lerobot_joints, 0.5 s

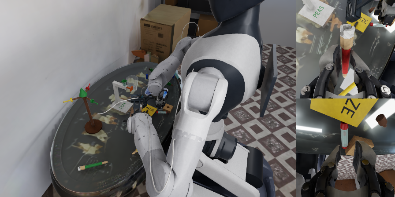R joints -32 -64 -11 -95 -22 54 83, 276 -100 52, -10 -19 -98, 42 -90 13, 23. L joints 94 -37 -51 -118 57 -15 -21, 319 98 172, 41 -70 -58, -87 -50 0, 15. Camera -47 700 958, 34 -64 -69, -89 -47 0
{"right_j1.pos": -31.6, "right_j2.pos": -63.9, "right_j3.pos": -11.3, "right_j4.pos": -94.9, "right_j5.pos": -22.3, "right_j6.pos": 53.7, "right_j7.pos": 82.7, "right_grip.pos": 18, "left_j1.pos": 94.4, "left_j2.pos": -36.9, "left_j3.pos": -50.9, "left_j4.pos": -118.1, "left_j5.pos": 56.7, "left_j6.pos": -14.9, "left_j7.pos": -21.5, "left_grip.pos": 12}

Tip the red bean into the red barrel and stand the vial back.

{"right_j1.pos": -29.4, "right_j2.pos": -64.9, "right_j3.pos": -14.8, "right_j4.pos": -94.0, "right_j5.pos": -16.8, "right_j6.pos": 54.6, "right_j7.pos": 78.6, "right_grip.pos": 19, "left_j1.pos": 94.4, "left_j2.pos": -36.9, "left_j3.pos": -50.9, "left_j4.pos": -118.1, "left_j5.pos": 56.7, "left_j6.pos": -14.9, "left_j7.pos": -21.5, "left_grip.pos": 0}
